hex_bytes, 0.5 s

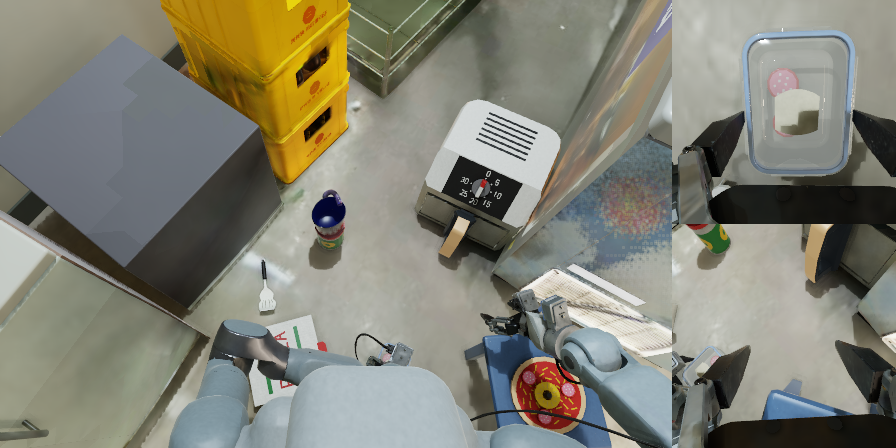R 386 1145 229, -28 85 45, 92 11 37, 79. L 145 1387 109, 9 97 20, 90 0 -43, 91. Camera 1449, -1 93 37, 100 1 0

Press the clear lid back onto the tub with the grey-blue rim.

A408519E5697898AF335B7C78108A07FB80481F7FD
